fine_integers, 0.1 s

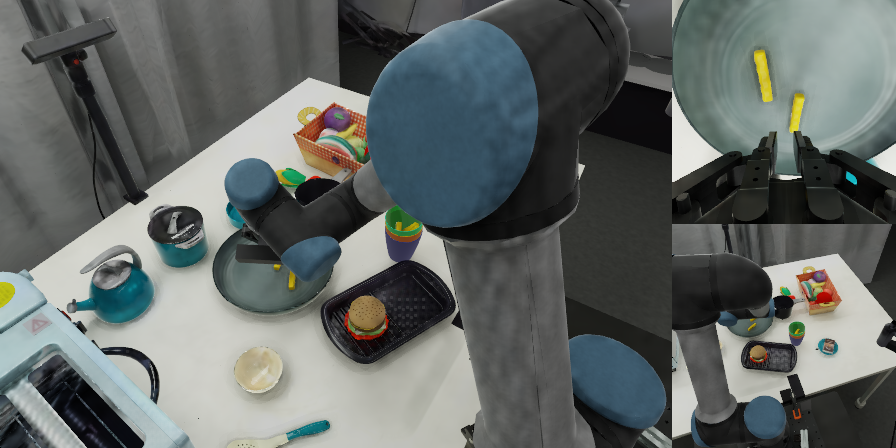R 564 -62 76, 20 -37 -91, 87 50 -2, 17. Camera 121 390 757, 40 -58 -71, -82 -57 0
56446,-6225,7600,13757,23868,-3230,1669

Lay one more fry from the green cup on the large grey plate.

52115,-12929,12816,13110,25865,-2130,1695
